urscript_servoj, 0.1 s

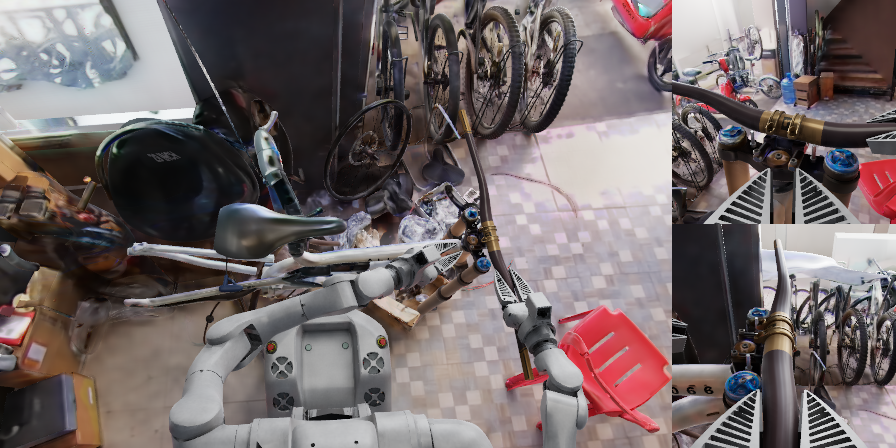R joints -137 -23 49 -127 38 -26 26, 417 -487 1204, 90 9 -43, 10 -100 0, 33. L joints 45 10 70 -100 -40 36 11, 485 -353 1224, 44 -81 -39, -89 -44 -9, 17. Camera 18 7 2434, 42 -2 -91, -3 -100 1
servoj([-2.3887, -0.3934, 0.8483, -2.2134, 0.6560, -0.4572, 0.4518]) # right
rq_move(185) # right
servoj([0.7897, 0.1738, 1.2221, -1.7492, -0.6955, 0.6359, 0.1871]) # left
rq_move(218) # left

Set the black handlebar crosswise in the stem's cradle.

servoj([-2.3909, -0.3906, 0.8485, -2.2153, 0.6558, -0.4568, 0.4514]) # right
rq_move(153) # right
rq_move(219) # left
